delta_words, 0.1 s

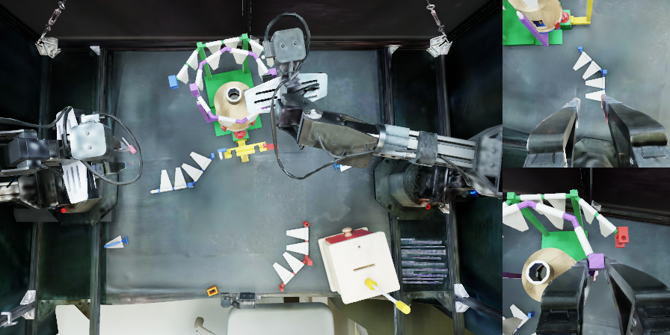R 57 582 244, -18 71 68, 97 4 22, 14. L -231 558 71, 52 85 10, 21 -2 -98, 21. Camera 857, 2 100 9, 100 -2 0

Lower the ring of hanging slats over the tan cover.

R right 1 down 14 near 1 tipright 1 close 14 L right 0 open 1
